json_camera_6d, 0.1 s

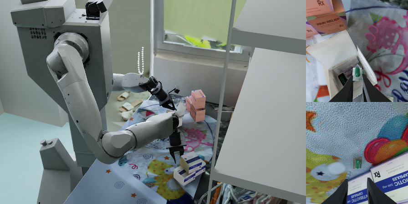R 126 295 1816, 15 96 25, 99 -15 -1, 25. L 114 34 2051, 61 65 44, 3 54 -84, 12. Camera 1311, 0 -83 -56
{"right": {"position": [0.126, 0.295, 1.816], "rotation": [-0.032, -0.243, 0.969, 0.988, -0.153, -0.006], "gripper": 0.025}, "left": {"position": [0.114, 0.034, 2.051], "rotation": [0.788, -0.533, -0.308, 0.034, 0.537, -0.843], "gripper": 0.012}}

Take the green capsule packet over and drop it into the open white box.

{"right": {"position": [0.124, 0.295, 1.817], "rotation": [-0.032, -0.243, 0.969, 0.989, -0.149, -0.004], "gripper": 0.026}, "left": {"position": [0.115, 0.032, 2.055], "rotation": [0.792, -0.525, -0.311, 0.036, 0.549, -0.835], "gripper": 0.000}}
